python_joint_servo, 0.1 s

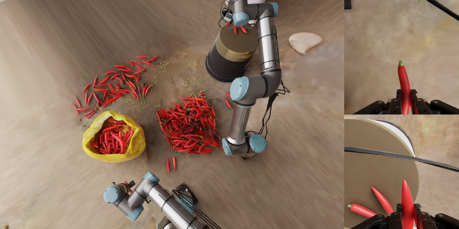R joints 58 -54 37 -91 -101 36, 719 -658 413, 15 -32 -94, 93 35 3, 22. L joints 105 -106 132 -116 -90 17, 289 513 148, 1 0 -100, 4 100 0, 16. Camera 200 232 1328, 24 -19 -95, -61 -79 0
right.servo_j([1.006, -0.940, 0.654, -1.589, -1.759, 0.621])
right.gripper.move(0.022)
left.servo_j([1.832, -1.857, 2.307, -2.029, -1.576, 0.301])
left.gripper.move(0.016)

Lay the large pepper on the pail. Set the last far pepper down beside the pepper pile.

left.servo_j([1.776, -1.867, 2.327, -2.039, -1.576, 0.288])
left.gripper.move(0.017)
